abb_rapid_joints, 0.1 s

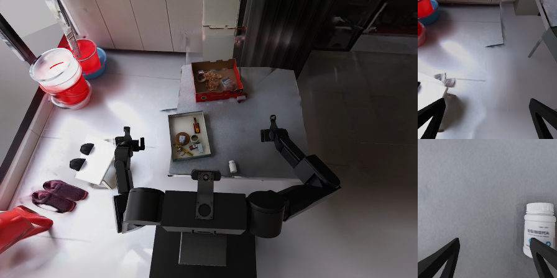R joints -45 53 62 -88 -69 -23 50, 510 -337 64, 47 7 -88, 13 -99 -1, 80. L joints 2 -23 20 102 26 -13 -59, 432 408 100, 78 3 -62, 2 -100 -3, 99. Camera -160 -11 1255, 47 1 -88, 4 -100 1
T_ROB_R: MoveAbsJ [-44.6,52.6,61.6,-88.0,-69.3,-22.7,50.1], vmax, fine, tool0;
T_ROB_R: g_MoveTo 79.9;
T_ROB_L: MoveAbsJ [1.6,-23.0,20.1,101.6,25.6,-13.0,-58.7], vmax, fine, tool0;
T_ROB_L: g_MoveTo 99.0;

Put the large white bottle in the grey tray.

T_ROB_R: MoveAbsJ [-44.7,54.4,60.3,-85.0,-70.6,-19.8,48.7], vmax, fine, tool0;
T_ROB_R: g_MoveTo 80.2;
